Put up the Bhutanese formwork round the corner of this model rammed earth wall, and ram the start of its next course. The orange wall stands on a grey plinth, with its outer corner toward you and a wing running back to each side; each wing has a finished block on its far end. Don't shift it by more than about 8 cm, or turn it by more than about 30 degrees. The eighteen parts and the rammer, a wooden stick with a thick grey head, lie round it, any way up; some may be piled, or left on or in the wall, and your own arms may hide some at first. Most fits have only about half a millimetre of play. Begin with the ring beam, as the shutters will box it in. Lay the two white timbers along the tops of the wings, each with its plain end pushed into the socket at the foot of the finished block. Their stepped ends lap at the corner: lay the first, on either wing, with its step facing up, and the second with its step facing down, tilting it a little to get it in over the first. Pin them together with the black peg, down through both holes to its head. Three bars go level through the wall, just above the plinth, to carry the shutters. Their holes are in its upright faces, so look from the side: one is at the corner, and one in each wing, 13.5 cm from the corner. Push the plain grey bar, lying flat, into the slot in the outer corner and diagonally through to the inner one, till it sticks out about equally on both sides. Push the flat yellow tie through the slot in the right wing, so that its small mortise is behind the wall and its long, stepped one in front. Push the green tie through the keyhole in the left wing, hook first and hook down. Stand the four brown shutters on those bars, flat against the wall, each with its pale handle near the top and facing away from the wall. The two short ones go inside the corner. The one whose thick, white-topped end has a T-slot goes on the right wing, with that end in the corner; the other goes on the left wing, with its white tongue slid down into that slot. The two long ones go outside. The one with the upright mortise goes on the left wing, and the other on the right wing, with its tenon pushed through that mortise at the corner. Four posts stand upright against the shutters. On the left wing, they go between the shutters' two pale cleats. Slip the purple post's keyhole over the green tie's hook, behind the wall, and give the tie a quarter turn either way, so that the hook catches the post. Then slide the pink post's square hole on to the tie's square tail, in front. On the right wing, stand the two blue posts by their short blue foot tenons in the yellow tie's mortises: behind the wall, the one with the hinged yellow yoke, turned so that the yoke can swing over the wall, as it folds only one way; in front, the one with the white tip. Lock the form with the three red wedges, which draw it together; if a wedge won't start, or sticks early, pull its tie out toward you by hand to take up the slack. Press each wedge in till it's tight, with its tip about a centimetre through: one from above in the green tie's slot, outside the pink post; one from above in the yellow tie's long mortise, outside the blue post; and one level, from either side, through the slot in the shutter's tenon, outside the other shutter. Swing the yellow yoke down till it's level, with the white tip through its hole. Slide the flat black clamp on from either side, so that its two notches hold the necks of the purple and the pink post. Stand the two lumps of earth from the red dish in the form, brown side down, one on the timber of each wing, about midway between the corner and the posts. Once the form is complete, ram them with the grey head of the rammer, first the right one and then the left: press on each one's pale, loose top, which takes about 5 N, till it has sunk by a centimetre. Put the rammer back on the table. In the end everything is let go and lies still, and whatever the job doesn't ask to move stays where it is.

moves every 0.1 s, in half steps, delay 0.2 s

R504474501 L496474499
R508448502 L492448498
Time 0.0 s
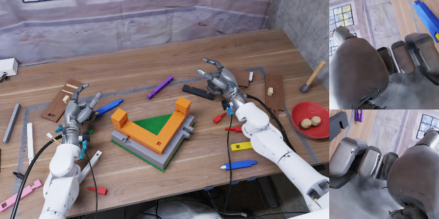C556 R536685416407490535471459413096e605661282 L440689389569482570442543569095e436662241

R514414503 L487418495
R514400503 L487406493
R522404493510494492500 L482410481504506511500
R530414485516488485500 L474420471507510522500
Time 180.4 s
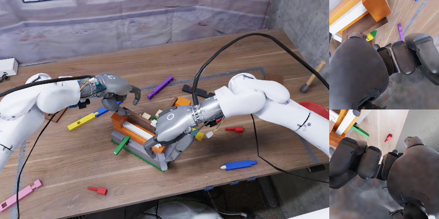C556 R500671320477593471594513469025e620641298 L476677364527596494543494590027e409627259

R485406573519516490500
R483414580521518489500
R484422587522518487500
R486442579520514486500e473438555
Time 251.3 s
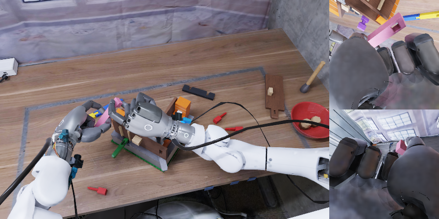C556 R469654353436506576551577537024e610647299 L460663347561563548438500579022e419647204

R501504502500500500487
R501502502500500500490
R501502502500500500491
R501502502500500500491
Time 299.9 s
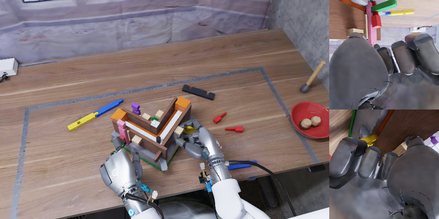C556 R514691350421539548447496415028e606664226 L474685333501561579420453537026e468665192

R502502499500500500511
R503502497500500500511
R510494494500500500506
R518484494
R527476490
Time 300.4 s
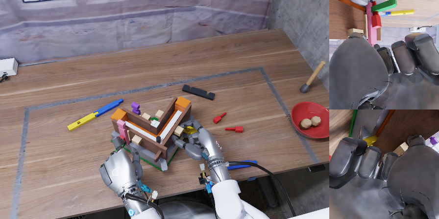C556 R514691349421539547447496415037e606664226 L474685333501561579420453537026e468665192

R532474487
R532472487
R531472489
R522484495
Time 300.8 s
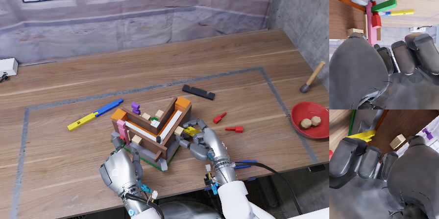C556 R517686347421539547448496415038e609662223 L474685333501561579420453537026e468665192

R515498499
R508504502
R508502502
R506502501
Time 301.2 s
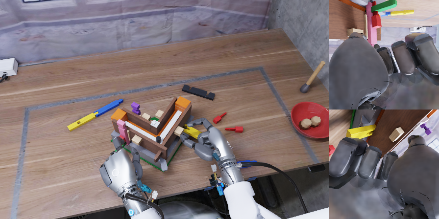C556 R520683345421539547447496415038e612660221 L474685333501561579420453537026e468665192

R506502501
R506502501
R504500501
hold
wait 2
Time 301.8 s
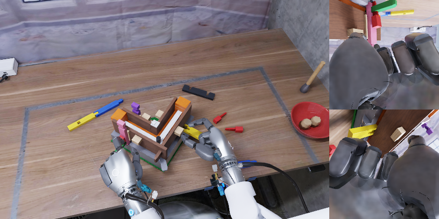C556 R521683345421539548447496415038e613659221 L474685333501561579420453537026e468665192

hold
R525494506501494494500
R551486512503488488500
R572484519504488482500
R575486520502486482500
R572490519502486482500
R575492520502488482500
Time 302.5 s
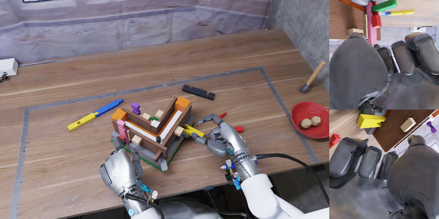C556 R530681347421545541454501411038e622655223 L474685333501561579420453537026e468665192

R575496520500488482500
R577496520501488480500
R554496515501492486500
R556502515499492485500
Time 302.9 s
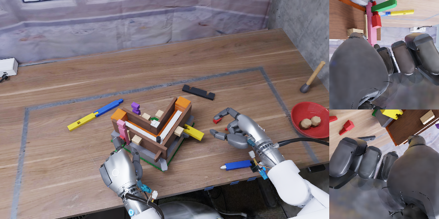C556 R544680350423555534464506407038e634646225 L474685333501561579420453537026e468665192

R564504515498488483500
R581502521499490479500
R560502516499494487500
R558504516499494487500
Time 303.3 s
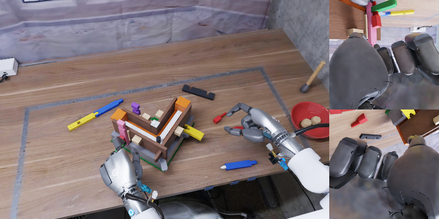C556 R555680353427563527472509404038e640639227 L474685333501561579420453537026e468665192

R566506515498492483500
R581504521499492479500
R556502515499494485500
R558502516497494487500
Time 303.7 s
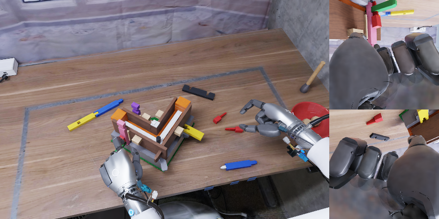C556 R567680356433571522479511403038e645634229 L474685333501561579420453537026e468665192

R566504515495492485500
R583504523496494481500
R556504515499496487500
R556504515499496487500
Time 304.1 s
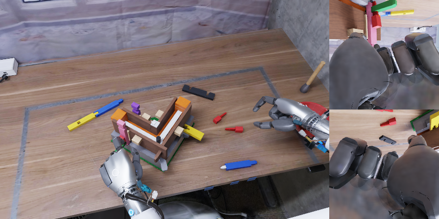C556 R579681358440578517486511402038e648629231 L474685333501561579420453537026e468665192

R566508515496494483500
R581504523497494479500
R556502515497496487500
R556504515497498487500
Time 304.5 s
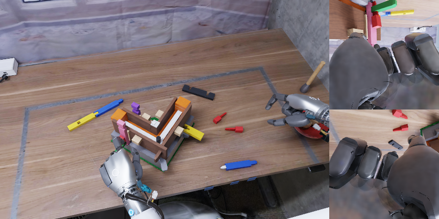C556 R590681361448584513492510401038e650626235 L474685333501561579420453537026e468665192

R564508515495496485500
R579506521498496481500
R556504515499498487500
R556506515497498487500e507482522
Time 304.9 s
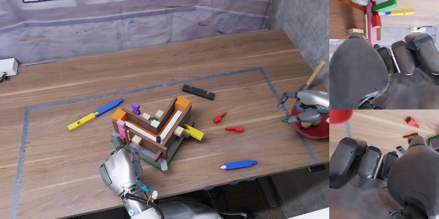C556 R602683364457590509496508400038e652622239 L474685333501561579420453537026e468665192

R564508517495496485500
R579510521496496483500
R556508513497498487500
R555510513497500487500
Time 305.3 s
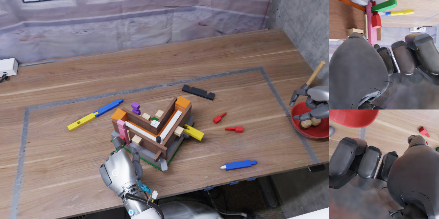C556 R613684366466594505500506400038e653619244 L474685333501561579420453537026e468665192

R562514515497498485500
R577516520495498485500
R553510512496500489500
R545514510498500491500
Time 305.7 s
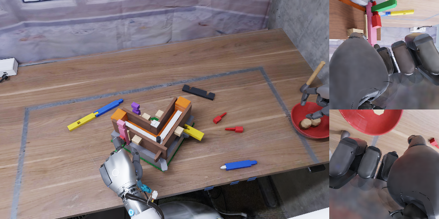C556 R625686369475597503503504400038e654616249 L474685333501561579420453537026e468665192

R543520508498498491500
R547520509496500491500
R537516507498500491500e494510517
R527510506499500494500e496516509
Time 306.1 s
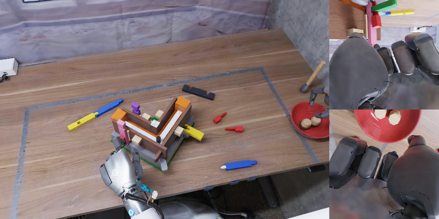C556 R634689371481598501504502400038e653614254 L474685333501561579420453537026e468665192

R517512506
R514514503499502498500
R512516501
R512514503
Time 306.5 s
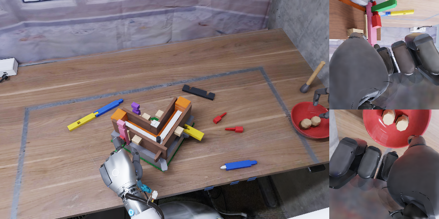C556 R638692373485599500504501400038e653616257 L474685333501561579420453537026e468665192

R512514503499500498500e494518507
R512516501e493522504
R508510502
R506506501
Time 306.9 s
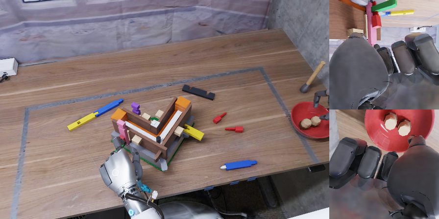C556 R640695373487599499504499400038e652617258 L474685333501561579420453537026e468665192

R504504499
R504502499
R504502499
R504502499
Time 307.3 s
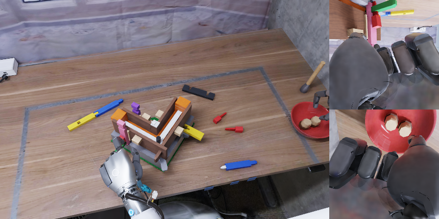C556 R640695373487599499504500400038e652618258 L474685333501561579420453537026e468665192

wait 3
R498516500506494501500
R496532499510486502500
R499552496511482505500
R498558500513480507500
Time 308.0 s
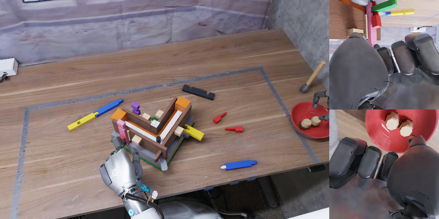C556 R640697373486599502507503400038e651619260 L474685333501561579420453537026e468665192

R500554498511484507500e475542547
R500546500509486504500e473542547
R496532509507492504500
R497524512
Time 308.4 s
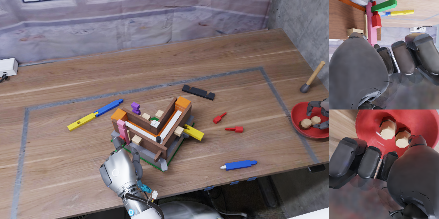C556 R639708372481598508521512403038e648624267 L474685333501561579420453537026e468665192

R496524509
R495528505
R493518503501500502490
R493506503501500502490
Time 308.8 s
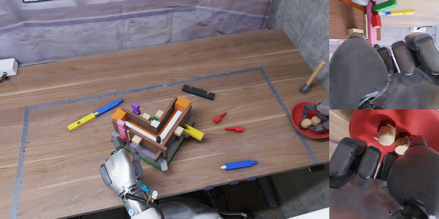C556 R639714373480598510523514404038e645628272 L474685333501561579420453537026e468665192

R498500500500500500466
R500500498500500500471
R500476500500500500474
R500452500500500500474
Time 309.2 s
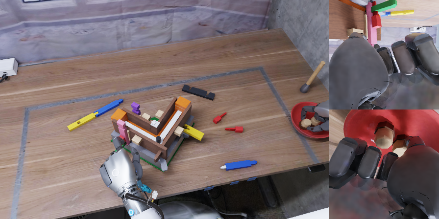C556 R638716373479597510523515404030e644629273 L474685333501561579420453537026e468665192

R501440502502500499474
R500442500
R499468498
R498486500
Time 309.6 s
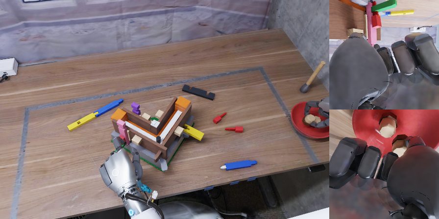C556 R638707373479597510522515404030e647626269 L474685333501561579420453537026e468665192

hold
R498496501
R499496504
R499498504
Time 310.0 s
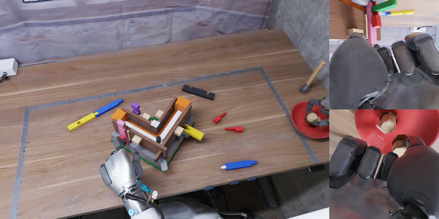C556 R638705373480597510522515404029e648624267 L474685333501561579420453537026e468665192

hold
hold
hold
R478488497496498499490
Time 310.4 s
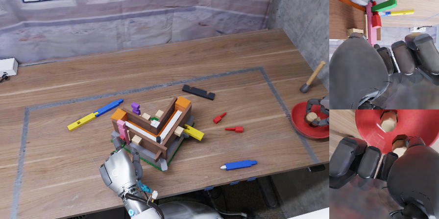C556 R638704373480597510523515404029e648624267 L474685333501561579420453537026e468665192

R454474493494496501490
R432468490496494501490
R429474487496492499490
R431480486494492499490
R433480488494494501490e501512480
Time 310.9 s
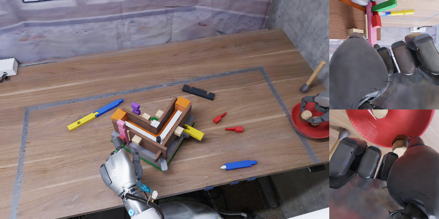C556 R629700372480598507525511404029e649622263 L474685333501561579420453537026e468665192

R429480487496494501490e498516483
R424476490498492501490
R450482494498494501490
R450486493498494500490
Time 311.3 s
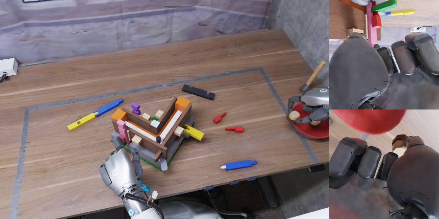C556 R616696370480598501529507404029e650623260 L474685333501561579420453537026e468665192

R439484490496494499490
R423478486496490501490
R450486493498494500490
R451488491498494500490e496512501
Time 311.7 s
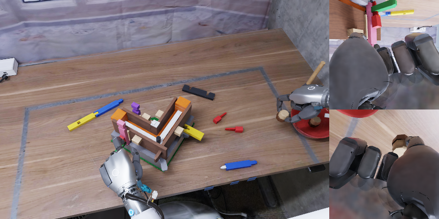C556 R605693368480598498532505406029e650623259 L474685333501561579420453537026e468665192

R439486490498492500490e495512505
R422480490498490501490
R448486492498492500490
R448486492498492500490
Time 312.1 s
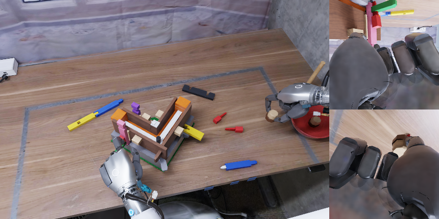C556 R594690366481598495537503407029e650623260 L474685333501561579420453537026e468665192

R439486490498492500490e493510513
R423480488498488500490e492512517
R448486494500492500490
R448484494500492500490
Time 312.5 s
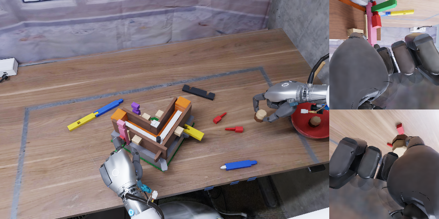C556 R583688364482598492542501409029e649623263 L474685333501561579420453537026e468665192

R439486490500492500490
R423482486500488500490e488512524
R449488490500492500490e488520516
R448486494500492500490
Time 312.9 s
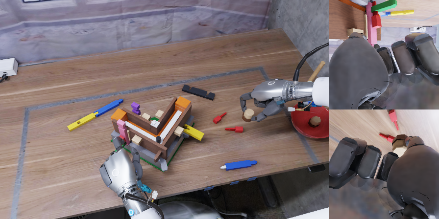C556 R572685363482598491547500412029e648624267 L474685333501561579420453537026e468665192

R438486492500492500490
R423482486500488500490
R449488490500492500490e485520521
R448488492502492499490e480526522
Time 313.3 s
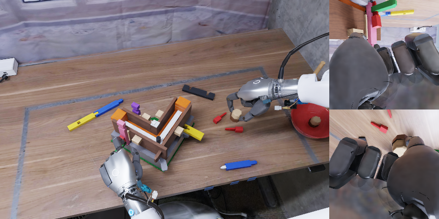C556 R560683361483598489551500414029e646626271 L474685333501561579420453537026e468665192

R434486491502490500490
R421480488502486500490
R450488494502492500490
R448488492502492499490
